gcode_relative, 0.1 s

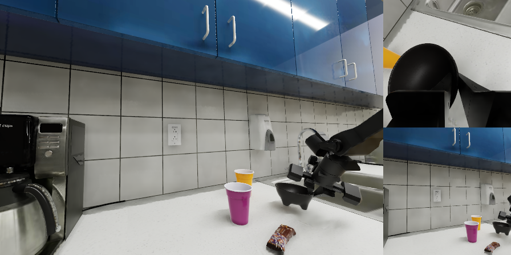R 408 -192 74, 59 -27 -76, -73 -59 -35, 7. Camera 51 407 286, 93 -35 8, -35 -94 -2

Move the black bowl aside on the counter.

G91 G1 X13.0 Y18.5 Z-3.4 A0.0 B0.0 C2.6 S1.6
